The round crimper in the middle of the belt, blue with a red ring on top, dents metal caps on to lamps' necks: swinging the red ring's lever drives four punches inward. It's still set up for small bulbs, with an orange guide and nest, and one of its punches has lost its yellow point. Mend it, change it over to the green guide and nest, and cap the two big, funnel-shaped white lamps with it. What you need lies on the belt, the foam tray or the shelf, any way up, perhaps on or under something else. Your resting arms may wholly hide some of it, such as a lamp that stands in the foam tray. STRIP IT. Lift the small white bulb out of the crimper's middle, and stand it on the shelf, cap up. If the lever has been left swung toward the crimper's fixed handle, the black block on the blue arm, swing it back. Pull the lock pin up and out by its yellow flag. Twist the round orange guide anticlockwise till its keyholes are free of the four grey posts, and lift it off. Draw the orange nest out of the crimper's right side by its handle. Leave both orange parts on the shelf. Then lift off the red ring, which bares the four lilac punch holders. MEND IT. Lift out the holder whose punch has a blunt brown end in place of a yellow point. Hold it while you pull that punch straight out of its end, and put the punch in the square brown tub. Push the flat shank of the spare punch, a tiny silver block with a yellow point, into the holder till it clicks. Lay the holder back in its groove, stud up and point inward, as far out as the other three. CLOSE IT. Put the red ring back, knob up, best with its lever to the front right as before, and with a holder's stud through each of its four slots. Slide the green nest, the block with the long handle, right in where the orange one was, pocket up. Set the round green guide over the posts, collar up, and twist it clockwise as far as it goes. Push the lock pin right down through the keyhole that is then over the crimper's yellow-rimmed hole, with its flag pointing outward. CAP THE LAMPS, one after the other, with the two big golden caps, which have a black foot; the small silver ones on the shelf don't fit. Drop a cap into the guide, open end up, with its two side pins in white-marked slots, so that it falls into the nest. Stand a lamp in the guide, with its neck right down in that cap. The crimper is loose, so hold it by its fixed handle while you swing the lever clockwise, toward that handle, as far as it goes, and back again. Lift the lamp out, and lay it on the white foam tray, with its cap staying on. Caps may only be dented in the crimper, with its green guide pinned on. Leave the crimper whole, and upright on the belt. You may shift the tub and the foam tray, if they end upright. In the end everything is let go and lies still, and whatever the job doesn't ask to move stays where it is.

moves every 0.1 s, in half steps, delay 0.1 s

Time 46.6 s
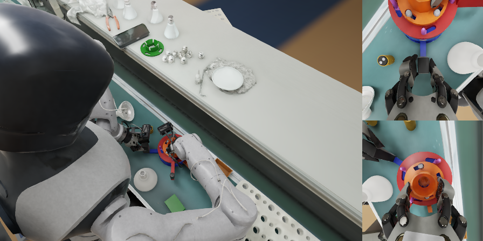C559 R491748360473587542584500554067e537664267 L457754359561579498497500400026e416632398

R501494504502494499490
R503496503
R500496503500502500490
R500496503
R500496503
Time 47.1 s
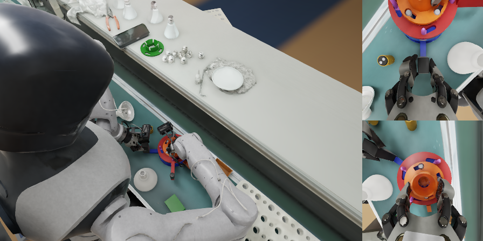C559 R491748360473587541583500555067e537663267 L457754359561579498497500400026e416632398

R500496503
R500496503
R500500500
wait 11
R500484500
R500468500
R504444492
R509428482500504500490
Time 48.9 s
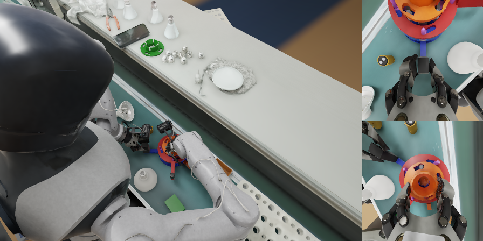C559 R490743360472587542583500555067e538662265 L457754359561579498497500400026e416632398

R517400470500508500490
R521382456500508500490
R524374454502510499490e513468429
R525374455502510499490e507474428
R525376455503510500490
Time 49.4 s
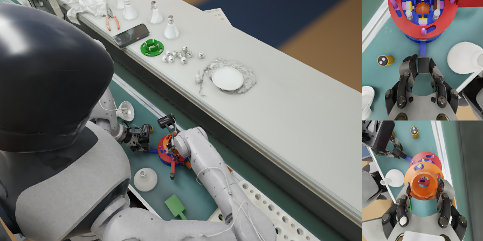C559 R494716350475587543587501549067e542652253 L457754359561579498497500400026e416632398

R531376456503510500490
R543378458502510499490
R553378460503510497490
R560380462503512497490e492470447
R567384464503512497490e491474452
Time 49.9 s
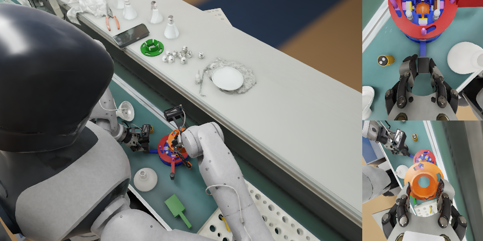C559 R504683338479586545592501540067e542642237 L457754359561579498497500400026e416632398

R579392475503512500490
R592396485502514499490
R608422511502514499490
R618444534503512500490
R618474550501512502490
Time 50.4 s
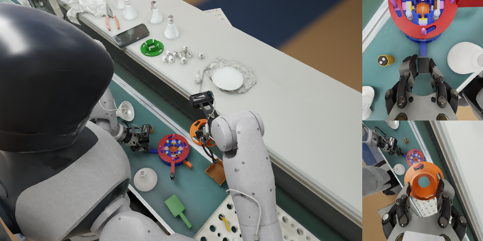C559 R525662336483586548595501532067e542637234 L457754359561579498497500400026e416632398

R617488561501512502490
R613500562498510501490
R611500563498510501490e505474571
R596500558498508501490e502468564
R585498548498508501490
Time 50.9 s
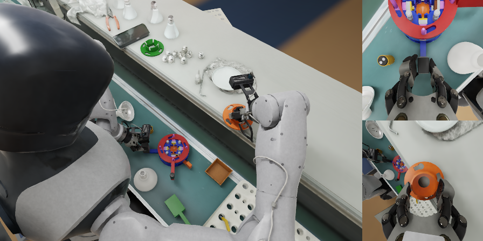C559 R555660351487585550597501523067e544634248 L457754359561579498497500400026e416632398

R554504533
R531512518
R513518510
R505526503e499486493
R500526500e500482487
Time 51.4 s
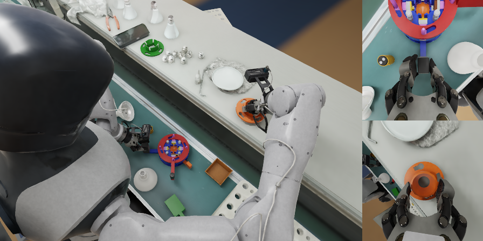C559 R565662358488585551598502520067e543632256 L457754359561579498497500400026e416632398

R506522492
R502512496
R500506497
hold
hold
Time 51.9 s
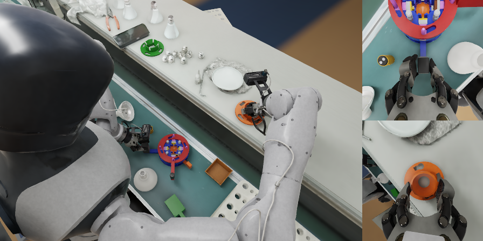C559 R565665357488585551598501520067e543630255 L457754359561579498497500400026e416632398

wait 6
R500500500500502500514 L498502504502502499490
R500500500502502499514 L498502507502506499490
R500500500502502499511 L498502510500506500490
L499500511501506502490
R501486492e497478490 L500500513501508502490e516486491
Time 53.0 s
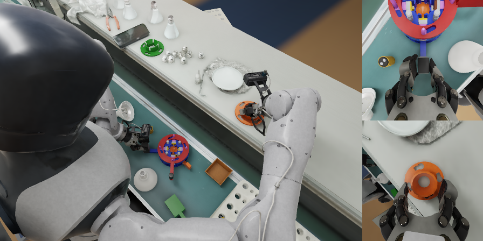C559 R565666357489585551598501519079e543630254 L457754360561579496493499400026e417632397

R504472483e496470485 L499500514502508499490e518486490
R506454474 L500500516502506499490
R501450470 L500500513503504500490
R476454465503496500460 L502500512
R455460462503494500460 L502500509
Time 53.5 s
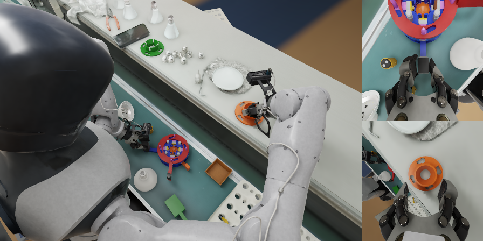C559 R564657351488585551598502520066e542625248 L456754361561579492488500401026e419629396

R428460448504492499469 L501500507
R406454435506490500487e487490417 L501500507
R409472438506488500500e485496421 L501500507
R424496447506488498500 L501500507e512496492
R438534464504488499500 L501500507e514496491
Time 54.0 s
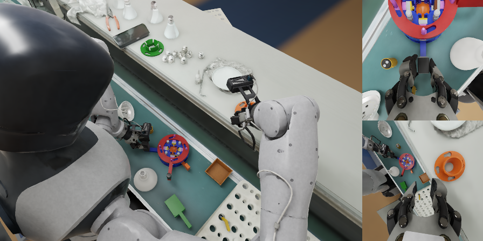C559 R545651339483584552596502529035e541625234 L456754362561579492488500401026e420629396

R450558474506490500500 L501500507
R463598487503490503500 L501500507
R473622496503488503500 L500500506
R476636499500488503500 L500500506
R473636499500488503500 L501500507
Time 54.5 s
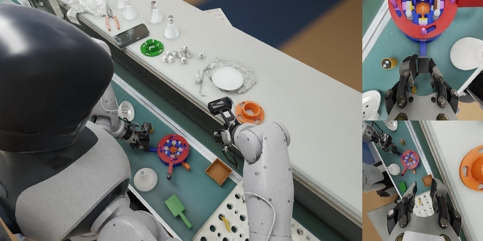C559 R535671336477581553592500539034e539633225 L456754362561579492488500401026e421629395

R472634500501488504500 L500500506
R473634499501490504500 L500500506e512498492
R472634498501490504500e501548507 L501500504e514496491
R466634497501488504500e503550513 L501500504
R462632495501488504500 L501500504
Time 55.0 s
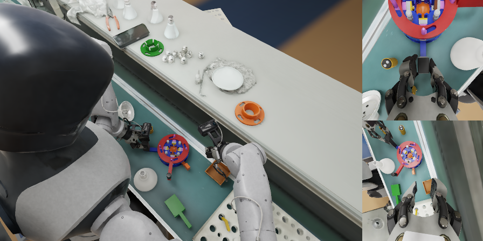C559 R529704337471580553587500549034e539642226 L456754362561579493488500401026e423628394

R459632492501488504500 L501500504
R456628488503488503500 L501500504
R453628485501488502500 L501500504
R453614485500490503500 L501500504
R456602488501490504500e493554519 L501500504
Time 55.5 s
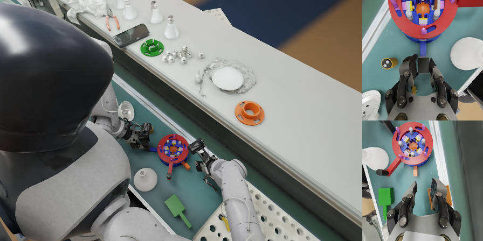C559 R520736335464578552582499558034e540652231 L456754362561579493488500401026e423628393

R465580490503492503500e490550513 L501500504
R469566492500496503500 L501500504e512498492
R482542497501496502500 L501500504e514498491
R487524500 L501500504
R494510500 L501500504
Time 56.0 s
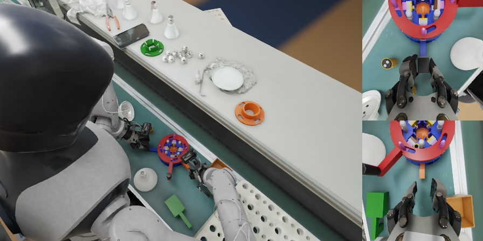C559 R513753333460577550578500563034e538660235 L457754362561579493488500401026e424628393

R496502501 L501500504
L501500504
L501500504
L501500504
L501500504
L501500504
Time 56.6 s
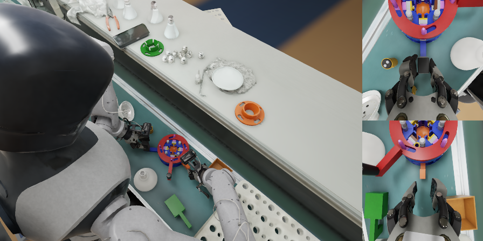C559 R513754333460576550578500563034e538661236 L457754362561579493488500401026e425628392

L501500504
L501500504
L501500504
R494512505 L501500504
R486524512 L501500504
R479536518 L501500504
R477542522 L501500504
R481532518 L501500504
R489522512 L501500504
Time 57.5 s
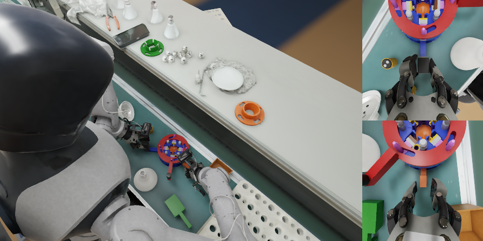C559 R509761337460576551578499563034e538665240 L457754362561579493488500401026e425628392

R497510505499502498466 L501500504
R498504501499502498466 L501500504
R497500500500500500480 L501500504
R500500500500500500484 L501500504
R500500500500500500484 L501500504
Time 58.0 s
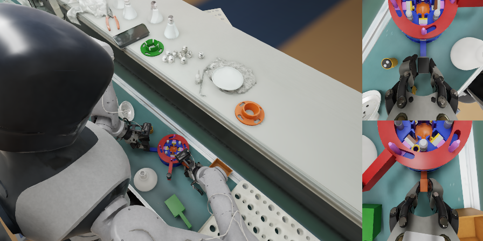C559 R508763338461577551578499562017e537666242 L457754362561579493488500401026e425628392

R500500500500500500484 L501500504
L501500504
L501500504
L501500504
L501500504
L501500504
L501500504
L501500504
L501500504
R508500491 L501500504
R517500480 L501500504
R533500462 L501500504
R543500448 L501500504
R549500443 L501500504
R549498443 L501500504
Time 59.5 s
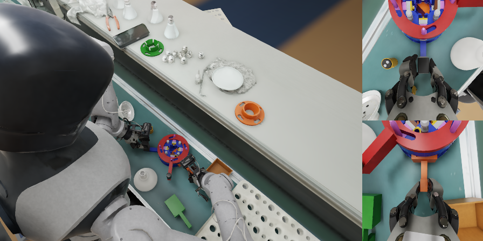C559 R513763330460576551578499563017e537664237 L457754362561579493488500401026e425628392

R550498445 L501500504
R550498445 L501500504
R547498453 L501500504
R540498461e491496471 L501500504
R531498474e492500478 L501500504
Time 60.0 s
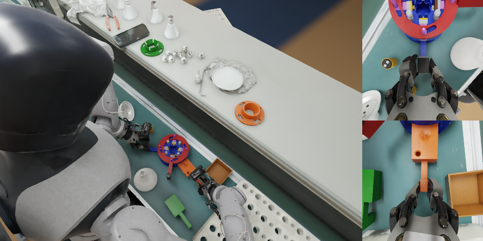C559 R524763316460577550578500563017e537660229 L457754362561579493488500401026e425628392

R518498485 L501500504
R508498494 L501500504
R506496500 L501500504
R505496503 L501500504
R504496505 L501500504
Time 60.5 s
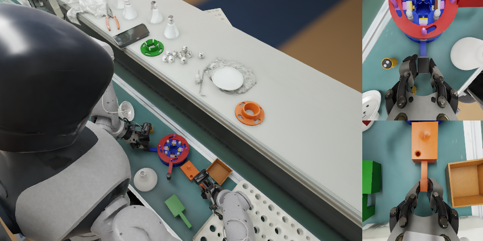C559 R527763313460577550578500562017e536660226 L457754362561579493488500401026e425628392

R504496505 L501500504
R503498503 L501500504
L501500504
L501500504
L501500504
L501500504
R503484495 L501500504500500500527
R509468489 L501500504500500500527
R517430489 L493488504500500500522
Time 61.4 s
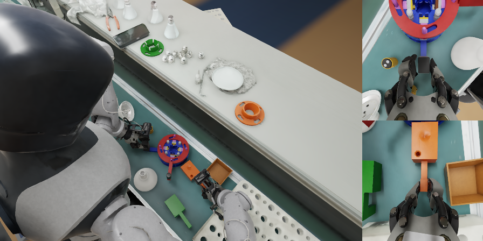C559 R527761312460577550578500562017e535658224 L456754363560579493488500401038e424628392

R521402490497502497490 L484474500499502498505
R523378499498502494490 L474462501
R519366507496502493490 L470456502
R520360512496502493490 L479466502
R519360513499502493490 L487478503
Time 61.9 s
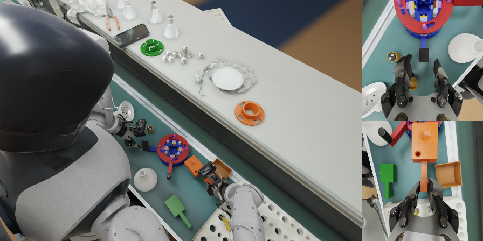C559 R531734311463580547579501561017e533648215 L451747363560579493488500401051e422622393

R520362512498502491490 L494488500
R519364510498500491490 L500494497
R519362513498500491490 L503496497
R519364513498502491490 L503498497
R519362513498502491490 L502498496
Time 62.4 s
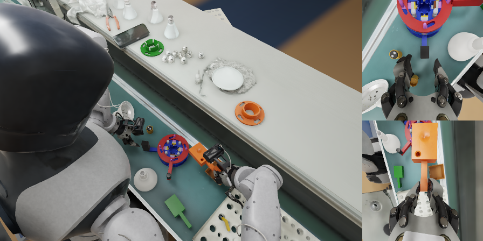C559 R535700313468584543580500560017e532642211 L449745364560579493488500401051e421620393

R519362513498500491490 L502498496
R520362514498500491490 L502498496
R520362514498502491490e524466540
R524362519498504491490e514418535
R530362520498506491490
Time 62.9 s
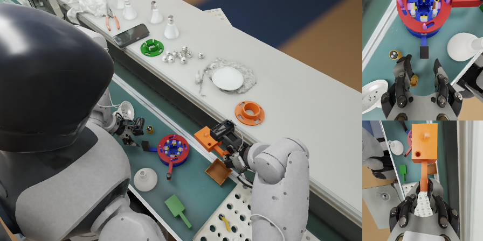C559 R539668315472587540581499559017e535635218 L450745363561579492488500401051e421620393

R560374528501516492490e493376532
R591374536504528492490e492390541
R615416549510538497490
R617468558513540502490
R620504558511542507490
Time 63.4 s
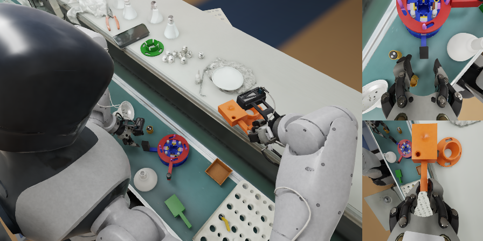C559 R557644325483586549591495541017e536616227 L450745363561579492488500401051e421620393

R617514561512542508490
R610540556512542508490
R602560550512542508490
R577574535509534508490
R556576526508526506490
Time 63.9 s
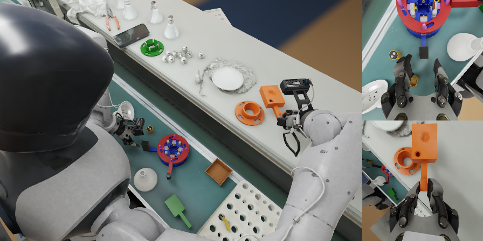C559 R585651339499577563600498504017e539616237 L450745363561579492488500401051e421620393

R530566514504514505490e511534507
R515554503500508503490e508532501
R504536502
R500528500
R500514500
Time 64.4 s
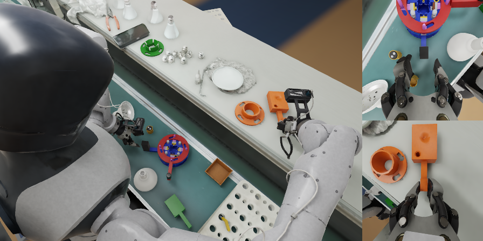C559 R591664342504575565600500494017e541622239 L450745363561579492488500401051e421619393

R500506497
R500506497
R500506497
R500504497
R500504497
R500504497
R500504497
R500504497
R499504498
R499504498
hold
R500502500500500500518 L501492489501504502500
R500502500500500500518 L502484477502508506500
R500500500500500500514 L506474448505518512500
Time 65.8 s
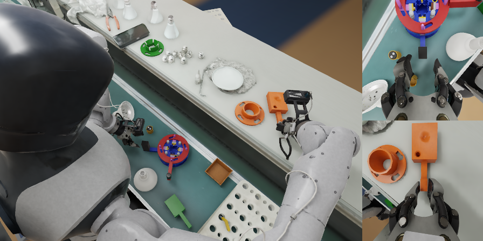C559 R591665342504575565600501494025e541623238 L449744362560580491486500401051e423618392

L508468425507526518500
R499488493 L511476399507530520500
R500478484 L512488388510534521500e547476444
R501464476 L511494392507532518500e540488451
R500458472 L512496403504528515500
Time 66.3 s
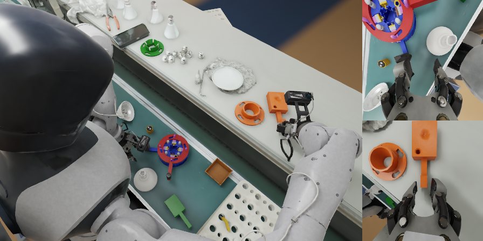C559 R591664340503576565600501494033e541622237 L450740340542590485463502407051e433609380

R500464479 L511498426503522513500
R500476487 L511498441503518510500
R499486496 L509500464504510507500e506506495
R499492498 L505500475503506503500e498512510
R498494501 L502500487
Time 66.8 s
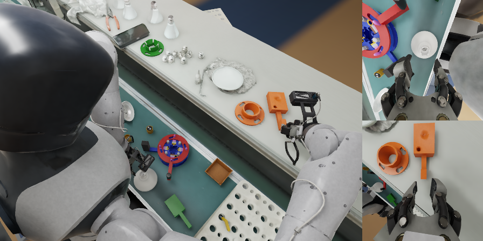C559 R591659336504576565600501494033e540622234 L452739325530594483448501414051e439608372

R498494501 L500500494
R501494502
R501494502
R501496502
hold
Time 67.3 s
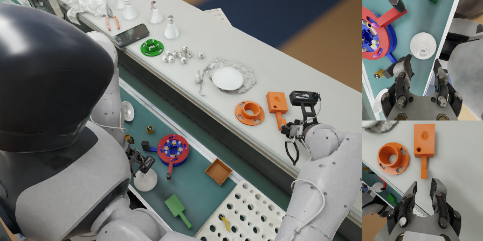C559 R591658336504576565600501494033e540622234 L452739323529594483448501415051e439610372

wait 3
L505514496
L510526494
L512538492
L515546493e507558515
L510536494e500550521
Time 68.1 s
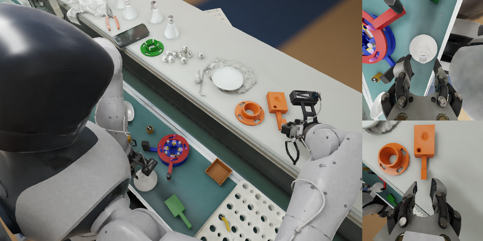C559 R591658336504576565600501494033e540622234 L455745322529594483448501415051e441614372

L505524493
L503510497497500500460
L500504500500500500460
L500500503500500500461
L498500501500500500472
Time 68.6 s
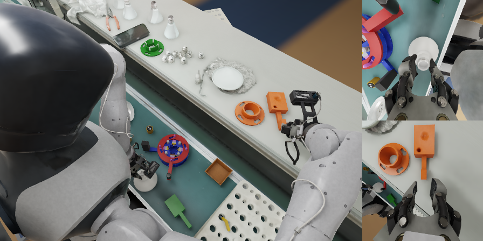C559 R591658336504576565600501494033e540622234 L456749321529594482448500415028e441621374

L498500501500500500472
L498500501500500500472
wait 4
R483500496 L500484500
R466502494499498498500 L500466500
R430506488497496500500 L503446500
R401508482496496501500 L503434503
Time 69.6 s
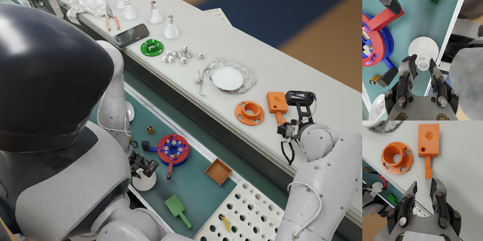C559 R586658335504576565600500494033e539622230 L455745322529594482448500415028e440617375

R381512477494494500500 L498450510500504497490e467456520
R376516477494494500500 L493468516500506497490e471470519
R378536483492496499500 L465482548500512500490
R383552486489496499500e492532475 L442488577502520499490
R393578491484496500500e501528492 L427492603503520500490
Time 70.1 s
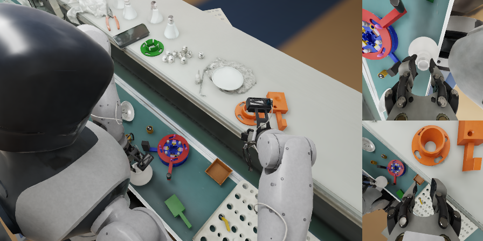C559 R557664331502580560600500496033e536627219 L449736328528594479441499419028e432605379

R405598496483498501500 L420492607503522500490e440456525
R413610500481498503500 L418492614504522499490e438462526
R415612501480498504500 L417492609503522500490
R418614502479498502500 L418492611504522502490
R418614502480498501500 L419494615503522500490e450482519
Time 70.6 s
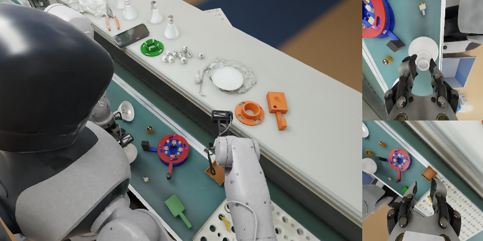C559 R536687331502588548600500496033e538631223 L428733353522594473424500435028e419596383

R416614500479498502500e526520567 L419498615503514500490e439494533
R413614500477498504500e526530580 L421502614503506500490
R406610503475498505500 L420506610503498500490
R403606503474498503500 L416512608503490500490e433520541
R403602506471500503500 L414518606501480502490e417526547
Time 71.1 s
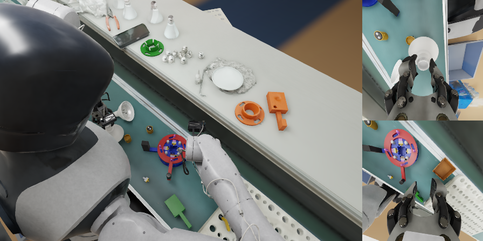C559 R516714333502595531600500493033e543635243 L407733381520594472418500442028e407596390

R401600507469500503500 L417522607500474500490
R408588509473500502500e483558622 L419524605500474500490
R416576508476500502500e474562606 L415524603501474502490
R430560507480502504500 L416522605503474500490e417542526
R444550505483502501500 L416522605501476502490e410546521
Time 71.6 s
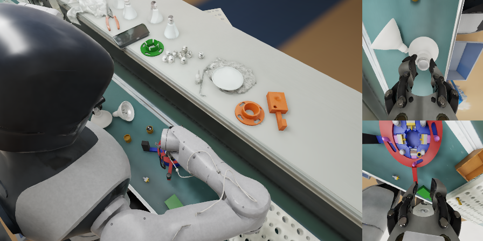C559 R495735335501600509600500490033e541645271 L386739407525594477433500426028e389605399

R463534503488500502500 L430520593502478499490
R474522501493500501500 L442518580502482499490
R490510498 L460520552503488500490
R496506495 L476520533503494500490
R499504496 L492522515
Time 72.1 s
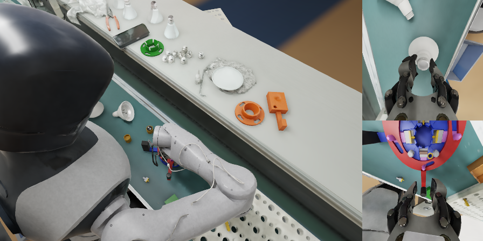C559 R489741337500600502599500490033e537650280 L371743426528594482446500416028e375615403

R499504496 L498524510
R499502496 L501524504
R499502496 L501522502e486518502
R499502496 L501514502e487510500
L504504502
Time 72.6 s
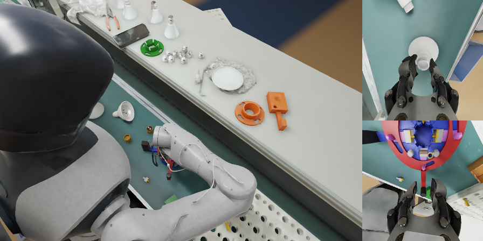C559 R489741336500600502599500489033e537650280 L370749427528594482446500416028e372621404

L503500503
hold
L503500503
hold
hold
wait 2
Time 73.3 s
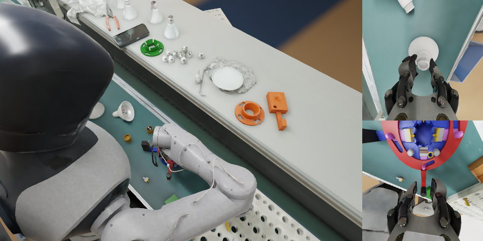C559 R488742336500600502599500489033e537650280 L370749427529594482446500416028e372621404

R500516500 L500500500500498500526
R499530498 L500500500500498500526
R499546498 L496488501500500500522
R498552501 L493474504500500500506
R498540501 L489462509
R498526501 L488454510
